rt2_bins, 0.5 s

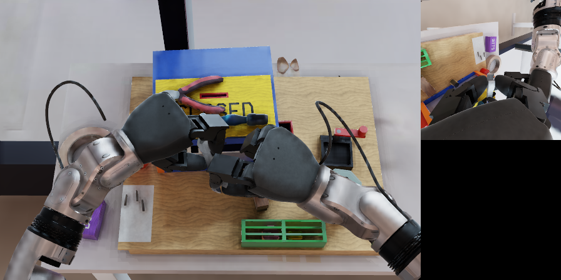R 281 8 213, 10 73 -67, 4 67 74, 9, tips -10 69 124, -10 87 122, -47 34 57. L 329 28 192, -14 -65 -75, 43 -72 55, 14, tips 23 67 118, 27 87 123, 51 33 44. Camera 3 2 892, 45 3 -89, 4 -100 -1

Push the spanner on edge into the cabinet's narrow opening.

0 128 127 126 127 128 128 255 128 128 128 128 128 128 128 128 128 132 150 154 128 128 128 170 129 123 129 129 132 129 128 128 128
